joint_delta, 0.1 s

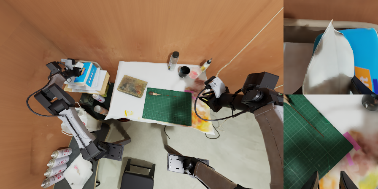R joints -20 89 71 -57 -32 -61, 334 -255 159, 38 42 -82, 72 -69 -2, 25. L joints 44 161 131 -17 32 27, 537 626 -12, 79 2 -61, 5 -100 2, 33. Camera 133 -13 643, 34 12 -93, 15 -99 -7

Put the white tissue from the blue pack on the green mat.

R500500500500500500501 L501497510482499503467
